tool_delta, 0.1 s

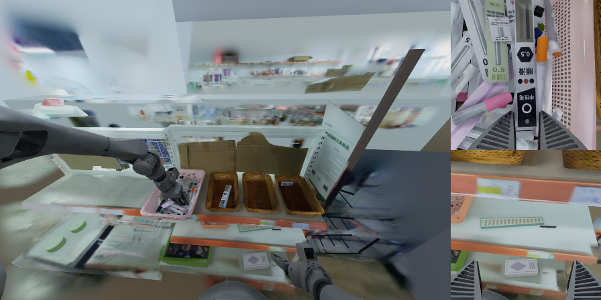R 265 711 250, -1 77 64, 100 0 3, 119. L -235 624 458, 23 96 14, 97 -22 -5, 31. Base. Camera 676, -1 52 85, 100 1 0

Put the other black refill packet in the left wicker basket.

L500501500499500500494 B500500500
